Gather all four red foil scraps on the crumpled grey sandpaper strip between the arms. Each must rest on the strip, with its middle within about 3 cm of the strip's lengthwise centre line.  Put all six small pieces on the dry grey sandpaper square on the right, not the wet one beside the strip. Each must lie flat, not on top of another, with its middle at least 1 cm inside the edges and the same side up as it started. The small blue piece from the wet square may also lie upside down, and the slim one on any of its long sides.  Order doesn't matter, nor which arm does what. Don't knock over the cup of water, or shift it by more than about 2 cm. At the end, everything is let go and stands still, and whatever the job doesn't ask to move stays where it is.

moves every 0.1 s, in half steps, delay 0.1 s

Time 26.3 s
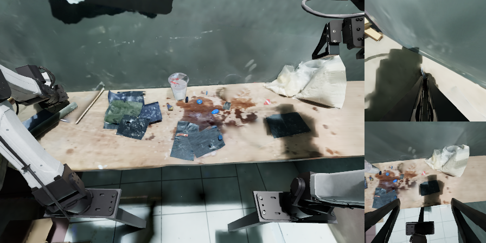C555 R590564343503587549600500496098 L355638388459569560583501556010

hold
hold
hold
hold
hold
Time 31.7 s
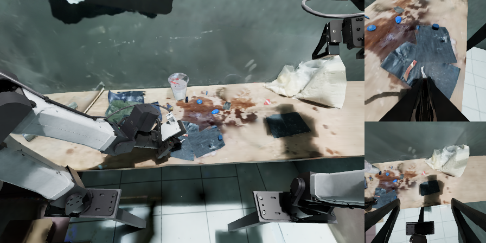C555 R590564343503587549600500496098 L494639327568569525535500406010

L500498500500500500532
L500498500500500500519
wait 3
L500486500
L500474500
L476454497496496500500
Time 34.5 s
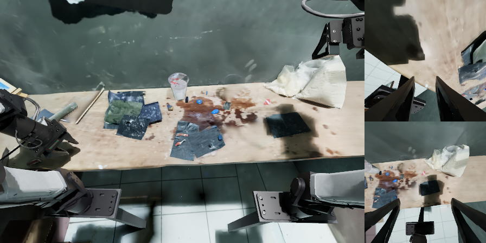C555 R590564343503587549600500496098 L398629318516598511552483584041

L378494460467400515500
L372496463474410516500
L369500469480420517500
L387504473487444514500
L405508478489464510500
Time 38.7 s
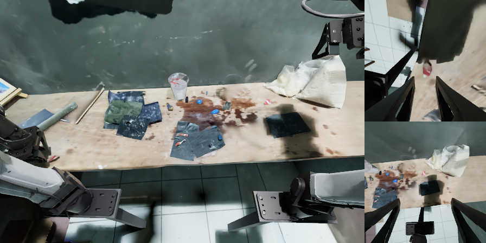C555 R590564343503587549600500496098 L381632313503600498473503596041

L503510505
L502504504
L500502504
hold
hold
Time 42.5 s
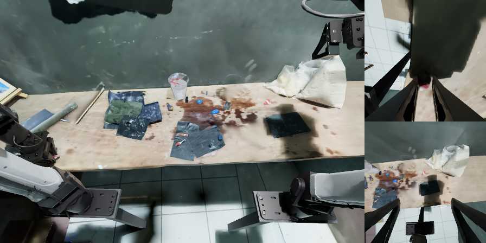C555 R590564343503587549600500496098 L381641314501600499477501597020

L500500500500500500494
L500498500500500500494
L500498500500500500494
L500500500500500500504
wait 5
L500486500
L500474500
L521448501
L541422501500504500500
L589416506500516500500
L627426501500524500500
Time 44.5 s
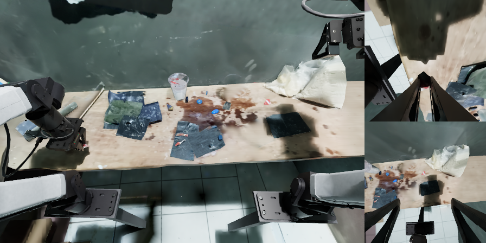C555 R590564343503587549600500496098 L419628319500600501518499598020

L640494483493516499500
L645494487496516500500
L651492500496518502500
L660486513504520498500
L666486524506522495500
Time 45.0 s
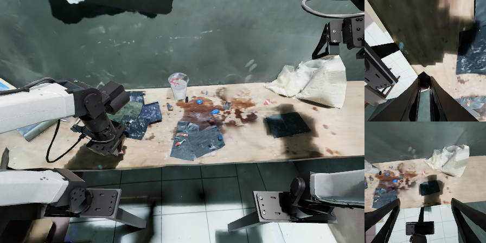C555 R590564343503587549600500496098 L449629315497600495545506589020

L671488525508526494500
L673490525506528495500
L664498520505526493500
L649506517503522494500
L615518512503514496500
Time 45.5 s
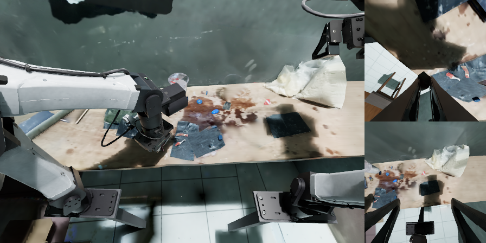C555 R590564343503587549600500496098 L482630317497600497565504576020

L593526510503506496500
L561530509
L540530508
L527522508503496496500
L520518508503496496500
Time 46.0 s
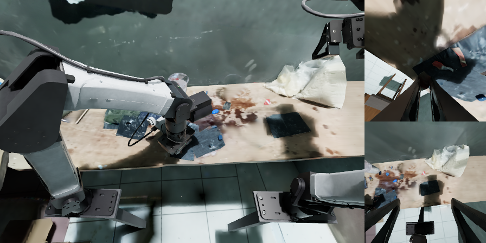C555 R590564343503587549600500496098 L493637318497600497569504573020

L514514506
L511512503
L507510501
L504508500
L502506499
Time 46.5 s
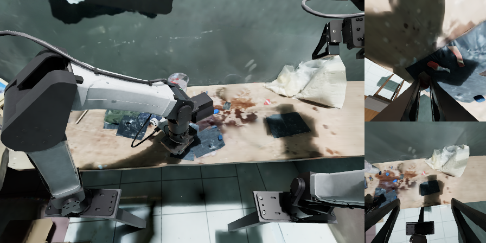C555 R590564343503587549600500496098 L495638319499600499569502573020

L500506500
L499506498
L499506498
L499504498
hold
hold
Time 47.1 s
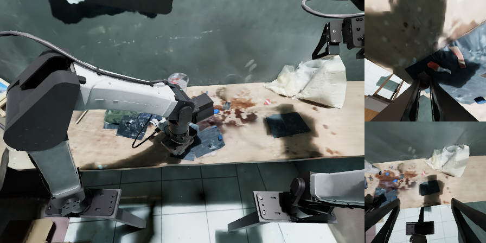C555 R590564343503587549600500496098 L494639319499600498568502574020

hold
hold
R501512506500500500460 L500500500500500500515
R499524512500500500460 L500500500500500500515
R500558530496504502464 L500486500500500500510
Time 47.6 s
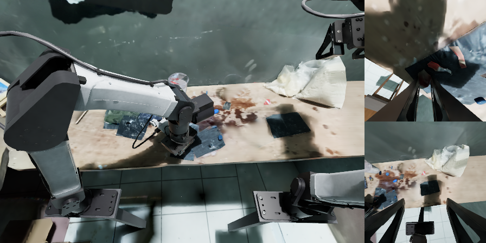C555 R590565343502587548600500496059 L495639319499600498567502574034

R499582546495508503485 L500474500
R499610566489522506492 L477442508502506499500
R501628583486536507500 L454412515506512499500
R504646595482546509500 L411386528515530499500
R508654597480552508500 L373374542525546500500
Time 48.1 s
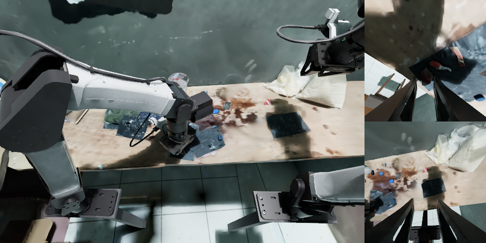C555 R588589352501594535599504486045 L492632320500600500570500571034

R509650595480556506500 L335390548530560509500
R509650595481558503500 L320410544532568517500
R507644582482556500500 L320422544532574522500
R507636573484552499500 L322426544533578524500
R507606562491542496500 L326424543534580527500
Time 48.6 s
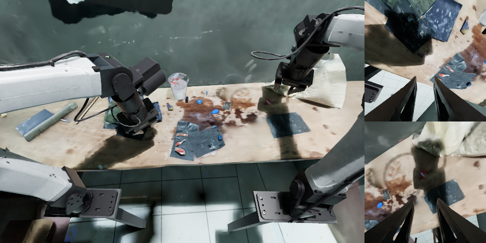C555 R588621367505599515590502456045 L461614331503598520588488546034

R508582559497532495500 L330426542534582530500
R506550546503520494500 L346432538530580532500
R507536535504512495500 L362440534526576532500
R504522521504508495500 L397450522517566525500
R505518513502504495500 L424454519513556516500
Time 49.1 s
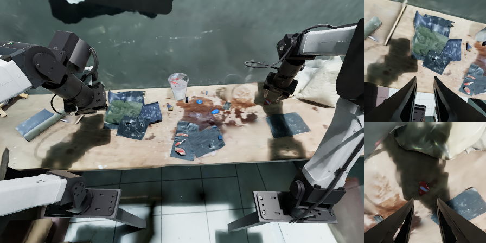C555 R588632374507599513584502445045 L427603340496593535599499516034

R503516505 L457454518513544507500
R503516501497502495500 L476452519514532502500
R503516496495502496500 L492460515512524498500
R502516495494502497500 L498468510510518497500
R502516495494502497500 L503472510509514495500
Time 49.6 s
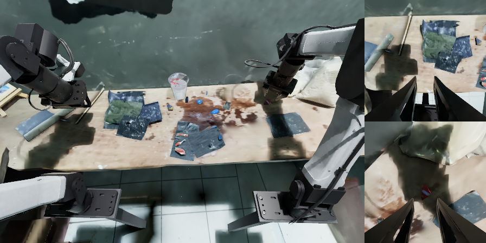C555 R589632375508598515583502445045 L420600341497593537600502501034

R502516495494502497500 L506474508509512495500
R500508496 L506474508509508495500
L506474508510508497500
L505474509510506497500
L505476509510506497500
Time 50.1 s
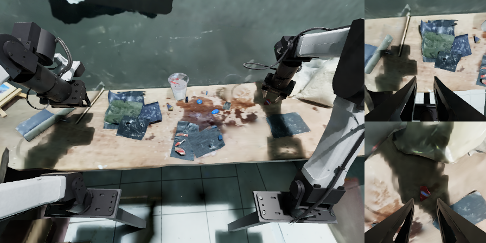C555 R589634375509599513583500444045 L420599341499593537600502498034

L503484505507504496500
L503490501
L500492500
L500492500
L500496500
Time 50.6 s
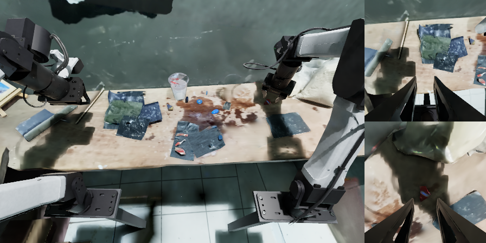C555 R589634375510599513583499444045 L421597342501592540600500496034

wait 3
R501506502
R502516504
R502522504
R501530502
R501524502
R502520499
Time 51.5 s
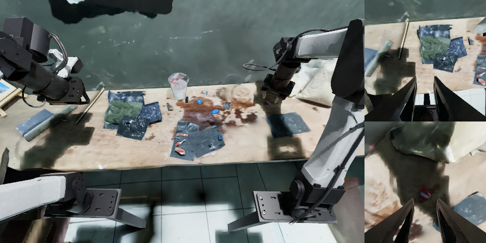C555 R589636375510599513583499444045 L421597342502592540600500496034

R500518496
R502516495
R501516493
R501518493
R501516493
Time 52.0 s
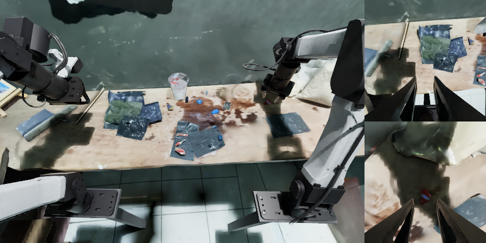C555 R589637376510599514583500444045 L421597342502592540600500496034

R501512493
R501512497
R500516500
R501516502
R501514502
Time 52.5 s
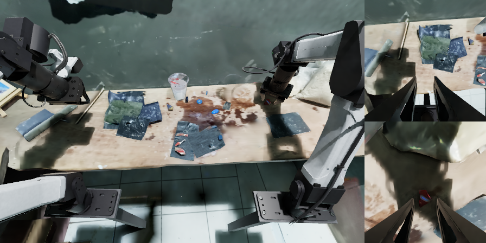C555 R589640375509599513583499444045 L421597342502592540600500496034

R501506502
hold
hold
hold
hold
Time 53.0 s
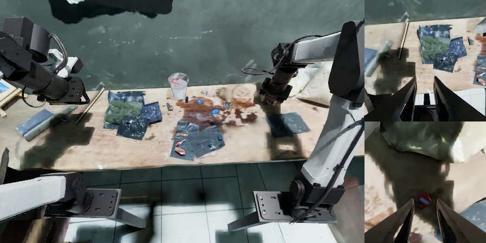C555 R589641375510599513583499444045 L421597342502592540600500496034

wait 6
R499502498500500500474
R499502498500500500474
R501502497500500500486
R500502496498500501495
R500502496498500501495
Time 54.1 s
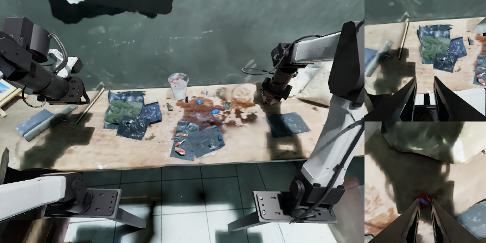C555 R589641376509599514583500444025 L421597342502592540600500496034

R500502496498500501495
R498502496500500500505
hold
R498494496
R499486494
R499480494
R500474496
R500476496
R500476496
R500476496
R500476496
R500476496
R500476496
R502476499
R501478506
R502480512506500499500
